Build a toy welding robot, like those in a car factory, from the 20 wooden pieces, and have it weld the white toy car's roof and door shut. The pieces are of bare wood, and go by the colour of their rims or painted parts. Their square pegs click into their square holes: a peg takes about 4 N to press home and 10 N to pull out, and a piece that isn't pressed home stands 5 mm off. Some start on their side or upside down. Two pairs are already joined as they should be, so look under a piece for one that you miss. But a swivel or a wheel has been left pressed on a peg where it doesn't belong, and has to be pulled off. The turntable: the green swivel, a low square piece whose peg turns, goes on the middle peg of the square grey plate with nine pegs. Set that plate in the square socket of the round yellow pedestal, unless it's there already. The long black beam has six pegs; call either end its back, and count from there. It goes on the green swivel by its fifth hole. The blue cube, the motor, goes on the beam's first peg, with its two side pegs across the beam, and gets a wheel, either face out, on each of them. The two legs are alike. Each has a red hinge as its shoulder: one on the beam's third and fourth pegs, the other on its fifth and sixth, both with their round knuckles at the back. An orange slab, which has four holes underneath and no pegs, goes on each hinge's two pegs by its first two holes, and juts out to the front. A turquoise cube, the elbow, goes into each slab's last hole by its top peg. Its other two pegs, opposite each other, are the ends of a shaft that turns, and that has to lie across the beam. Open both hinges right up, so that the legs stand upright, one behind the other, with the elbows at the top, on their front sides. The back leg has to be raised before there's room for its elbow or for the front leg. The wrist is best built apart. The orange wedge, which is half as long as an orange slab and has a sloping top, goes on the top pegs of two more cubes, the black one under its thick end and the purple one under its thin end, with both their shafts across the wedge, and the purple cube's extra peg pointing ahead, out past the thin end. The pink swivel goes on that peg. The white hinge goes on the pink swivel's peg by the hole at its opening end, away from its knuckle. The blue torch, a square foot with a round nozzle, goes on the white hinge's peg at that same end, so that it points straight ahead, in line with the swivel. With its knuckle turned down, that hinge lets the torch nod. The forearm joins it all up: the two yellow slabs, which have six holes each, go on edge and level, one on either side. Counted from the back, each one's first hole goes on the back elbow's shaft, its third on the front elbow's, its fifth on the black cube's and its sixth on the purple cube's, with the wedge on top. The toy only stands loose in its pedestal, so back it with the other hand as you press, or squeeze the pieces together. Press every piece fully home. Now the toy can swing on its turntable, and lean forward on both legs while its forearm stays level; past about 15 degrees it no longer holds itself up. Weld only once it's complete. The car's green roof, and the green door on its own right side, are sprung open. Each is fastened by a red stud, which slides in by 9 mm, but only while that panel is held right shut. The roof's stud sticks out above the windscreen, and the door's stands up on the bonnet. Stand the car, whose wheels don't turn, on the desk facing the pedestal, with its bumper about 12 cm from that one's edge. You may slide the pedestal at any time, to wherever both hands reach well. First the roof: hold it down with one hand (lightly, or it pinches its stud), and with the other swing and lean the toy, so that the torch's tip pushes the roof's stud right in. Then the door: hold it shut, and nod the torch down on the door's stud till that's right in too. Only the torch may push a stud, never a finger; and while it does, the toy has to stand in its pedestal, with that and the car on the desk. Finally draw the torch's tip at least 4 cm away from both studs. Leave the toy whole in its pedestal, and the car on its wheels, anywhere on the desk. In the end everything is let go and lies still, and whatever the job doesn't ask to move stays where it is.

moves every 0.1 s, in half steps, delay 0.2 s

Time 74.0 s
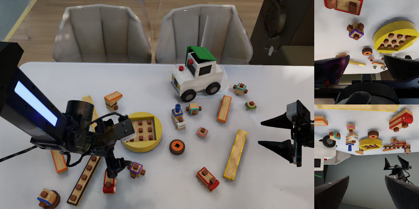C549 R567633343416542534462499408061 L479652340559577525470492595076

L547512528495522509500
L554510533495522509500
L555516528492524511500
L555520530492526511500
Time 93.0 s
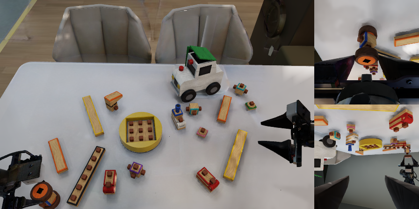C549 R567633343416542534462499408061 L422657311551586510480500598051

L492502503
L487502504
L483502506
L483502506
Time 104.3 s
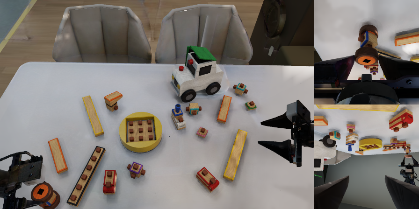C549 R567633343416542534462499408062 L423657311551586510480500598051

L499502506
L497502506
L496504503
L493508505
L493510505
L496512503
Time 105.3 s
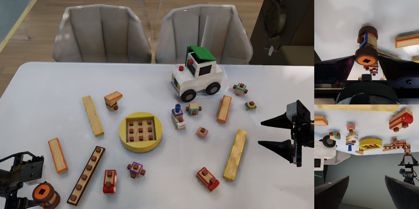C549 R567633343416542534462499408062 L423659311551585510480501598051

L494504503
L494504503
L496504503
L496504503
L494504503
L496504501
L496504501
L496504503
L496504501
L496504501
L496504501
L496504501
L498500502
L500496502
L500492502
L500488500
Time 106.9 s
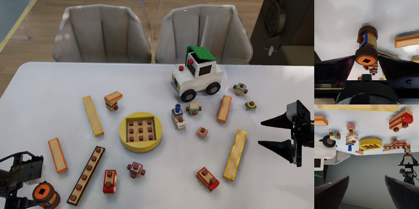C549 R567633343416542534462499408062 L423659312552585510480501598051

L505486495
L512488489
L514492486495500495490
L512494487495500495490
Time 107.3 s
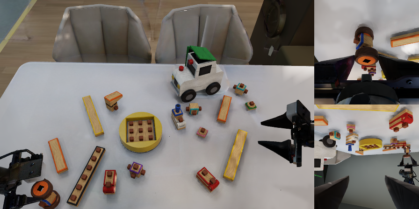C549 R567633343416542534462499408062 L421658313549586512481497598051

L510494489495498495490
L509494491
L509494491
L507496493
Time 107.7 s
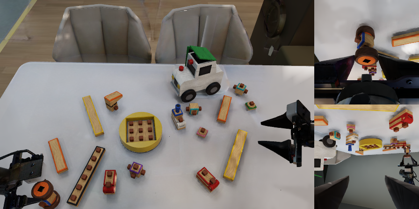C549 R567633343416542534462499408062 L422658313550586511480498598051

L504496497
L502498498
hold
hold
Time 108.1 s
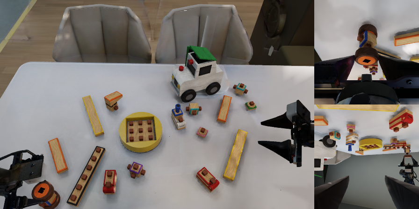C549 R567633343416542534462499408062 L423657312551586510480500598051

hold
L491500505
L483500508
L481500508
L487500504
L489500505
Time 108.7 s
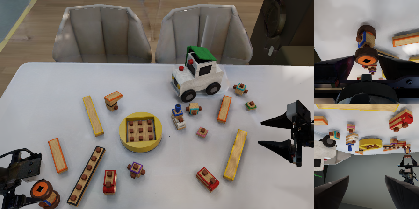C549 R567633343416542534462499408062 L421657313551585510479501598051

L485502506
L483502506
L483502506
L488500502
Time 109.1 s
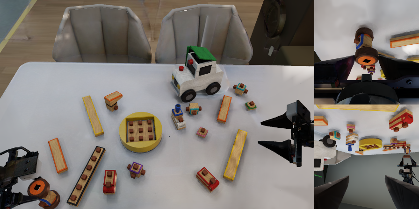C549 R567633343416542534462499408062 L419657314551585510479501598051

L492502501
L496502499
L496502499
hold
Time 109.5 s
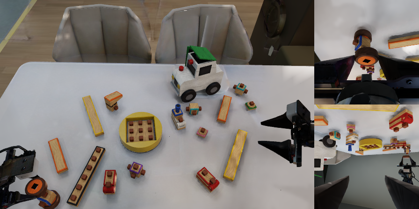C549 R567633343416542534462499408062 L418657314552585510479501598051

hold
hold
hold
hold
hold
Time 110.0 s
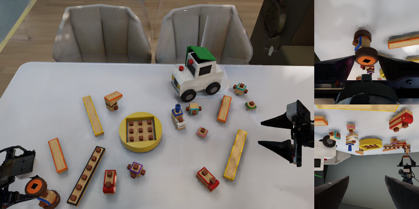C549 R567633343416542534462499408062 L417657314551585510480500598051

hold
L509500495
L515500492
L517500492500502502490
L510500499
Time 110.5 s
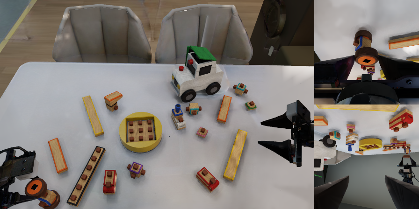C549 R567633343416542534462499408062 L418657313551585510480501598051

L508500499
L511500495
L513500494
L513500496
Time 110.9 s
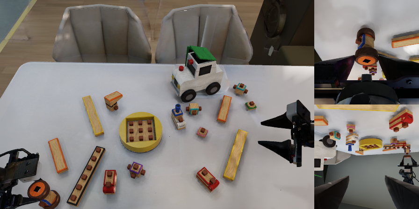C549 R567633343416542534462499408062 L420657312551586509481501598051

L508500499
hold
hold
hold
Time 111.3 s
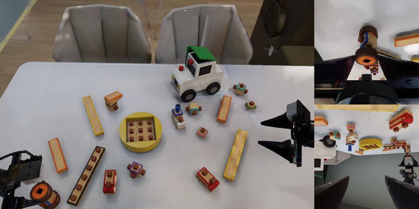C549 R567633343416542534462499408062 L422657311551586509481501598051

L500500502502500500490
hold
L499502504
L498502502
L497506504
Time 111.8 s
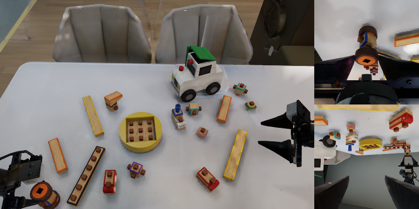C549 R567633343416542534462499408062 L422657311550586509481500598051

L495510505
L495514505
L497516504
L500510502
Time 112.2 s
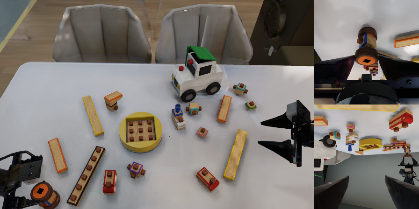C549 R567633343416542534462499408062 L422659312551586509481501598051

L498510500
hold
hold
hold
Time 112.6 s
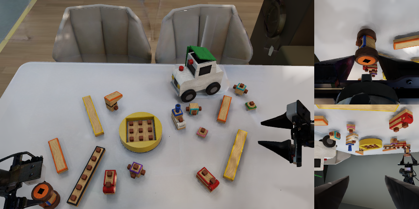C549 R567633343416542534462499408062 L421660312551586510481500598051

hold
L498508498500502502490
L496512497499502504490
L492518497499502506490
L490522497499502508490
L492516499499502508490
